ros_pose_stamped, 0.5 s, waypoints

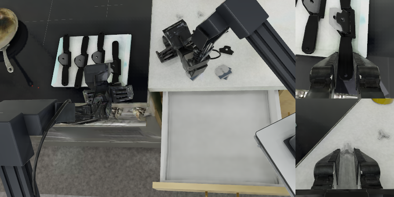R 534 -176 14, 93 1 -38, 3 -100 4, 23. L 447 63 27, 67 -28 -69, -38 -93 0, 24. Camera 2 3 850, 39 -2 -92, -42 -90 -16
right_pose: {position: {x: 0.5335, y: -0.1761, z: 0.0139}, orientation: {x: 0.829, y: 0.024, z: 0.559, w: 0.010}}
right_gripper: {position: 0.0228}
left_pose: {position: {x: 0.4471, y: 0.0634, z: 0.0275}, orientation: {x: 0.901, y: -0.177, z: 0.388, w: 0.078}}
left_gripper: {position: 0.0236}

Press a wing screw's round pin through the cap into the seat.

right_pose: {position: {x: 0.5410, y: -0.1785, z: 0.0327}, orientation: {x: 0.821, y: 0.017, z: 0.571, w: 0.009}}
right_gripper: {position: 0.0194}
left_pose: {position: {x: 0.4472, y: 0.0633, z: 0.0275}, orientation: {x: 0.901, y: -0.177, z: 0.389, w: 0.078}}
left_gripper: {position: 0.0124}
